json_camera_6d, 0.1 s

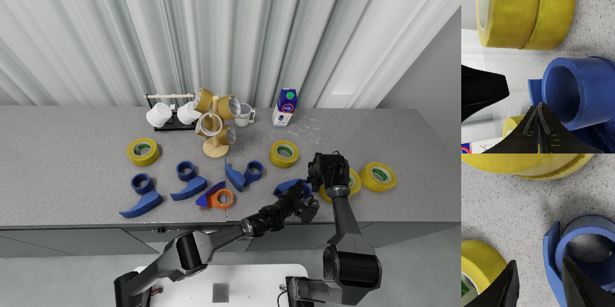R 319 90 768, 15 31 94, -20 94 -28, 29. L 268 142 756, 65 -21 73, -27 84 47, 0. Camera 783, 4 -57 -82
{"right": {"position": [0.319, 0.090, 0.768], "rotation": [0.968, 0.145, -0.203, -0.199, 0.940, -0.277], "gripper": 0.029}, "left": {"position": [0.268, 0.142, 0.756], "rotation": [0.713, 0.504, -0.488, -0.268, 0.839, 0.474], "gripper": 0.000}}

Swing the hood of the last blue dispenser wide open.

{"right": {"position": [0.319, 0.092, 0.775], "rotation": [0.970, 0.137, -0.200, -0.192, 0.938, -0.290], "gripper": 0.030}, "left": {"position": [0.272, 0.140, 0.767], "rotation": [0.713, 0.504, -0.487, -0.267, 0.838, 0.476], "gripper": 0.000}}
